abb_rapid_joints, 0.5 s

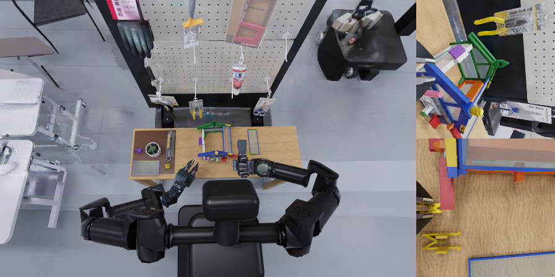R joints -43 -48 84 -114 -116 13 -70, 323 -128 109, 25 -1 -97, -1 -100 1, 13. L joints -16 66 -81 -123 38 -15 38, 311 114 204, 81 -48 -33, -51 -86 0, 17. Camera 63 48 1354, 32 -1 -95, -3 -100 0
T_ROB_R: MoveAbsJ [-42.9,-47.7,83.8,-113.8,-115.8,13.5,-70.5], vmax, fine, tool0;
T_ROB_R: g_MoveTo 13.3;
T_ROB_L: MoveAbsJ [-15.7,66.1,-81.2,-123.4,38.0,-15.2,38.0], vmax, fine, tool0;
T_ROB_L: g_MoveTo 16.9;

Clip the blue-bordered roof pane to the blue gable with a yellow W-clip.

T_ROB_R: MoveAbsJ [-48.1,-53.5,77.7,-127.6,-127.2,13.9,-79.4], vmax, fine, tool0;
T_ROB_R: g_MoveTo 0.0;
T_ROB_L: g_MoveTo 16.8;
